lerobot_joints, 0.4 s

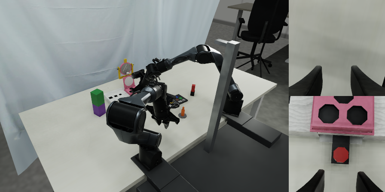R joints 24 126 -93 -31 48 69, 381 48 65, 49 -2 -87, -1 -100 1, 33. L joints -64 47 -25 -5 58 15, 58 150 105, 8 -26 -96, -95 -31 0, 30. Camera -481 634 722, 69 -48 -54, -58 -82 0
{"right_j1.pos": 24.0, "right_j2.pos": 126.0, "right_j3.pos": -92.9, "right_j4.pos": -31.0, "right_j5.pos": 48.3, "right_j6.pos": 69.2, "right_grip.pos": 33, "left_j1.pos": -63.9, "left_j2.pos": 46.8, "left_j3.pos": -24.6, "left_j4.pos": -5.2, "left_j5.pos": 57.7, "left_j6.pos": 14.8, "left_grip.pos": 30}

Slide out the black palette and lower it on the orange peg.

{"right_j1.pos": 21.6, "right_j2.pos": 132.2, "right_j3.pos": -95.6, "right_j4.pos": -33.2, "right_j5.pos": 43.4, "right_j6.pos": 70.2, "right_grip.pos": 34, "left_j1.pos": -63.8, "left_j2.pos": 46.8, "left_j3.pos": -24.6, "left_j4.pos": -5.2, "left_j5.pos": 57.7, "left_j6.pos": 14.9, "left_grip.pos": 31}
